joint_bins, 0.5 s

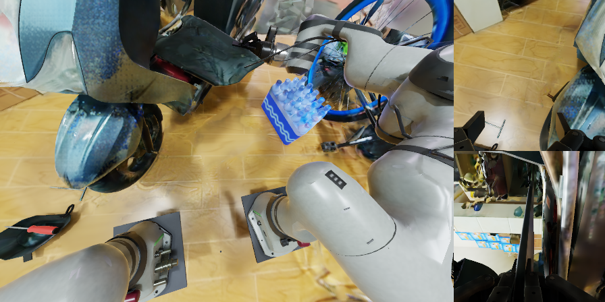R joints 113 -75 -119 -93 38 123 -38, 709 -235 386, 36 93 1, 2 0 -100, 10. L joints 17 -50 19 -152 1 128 30, 346 453 600, 48 1 -88, 3 -100 1, 88. Camera 102 -18 787, 30 -17 -94, -21 -97 11

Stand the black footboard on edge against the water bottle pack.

79 164 142 84 126 127 109 0 128 128 128 128 128 128 128 255
